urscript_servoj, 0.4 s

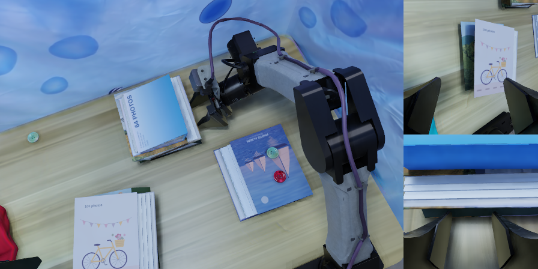R joints -1 135 90 -40 -69 -81, 434 -90 20, 5 93 -36, 100 -7 -4, 54. L joints 47 87 63 -67 53 50, 244 317 154, 59 -55 -60, -24 -82 52, 86. Camera 149 -2 762, 30 -11 -95, -38 -93 -1
servoj([-0.0110, 2.3481, 1.5687, -0.6930, -1.1970, -1.4190]) # right
rq_move(96) # right
servoj([0.8245, 1.5111, 1.1047, -1.1698, 0.9288, 0.8703]) # left
rq_move(3) # left

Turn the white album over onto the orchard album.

servoj([-0.1311, 2.3405, 1.7183, -1.1163, -1.1422, -1.7573]) # right
rq_move(20) # right
rq_move(1) # left
